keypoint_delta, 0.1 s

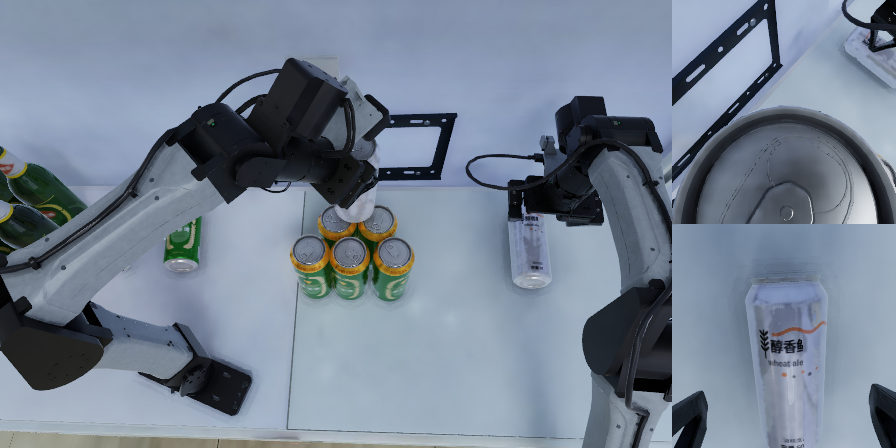R 333 680 364, 2 100 8, 99 -1 -13, 98. L 5 504 359, 51 75 43, 64 1 -77, 67. Camera 787, -4 88 47, 100 5 0

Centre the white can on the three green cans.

R500500500496500500504500499 L499488499490480545543480482
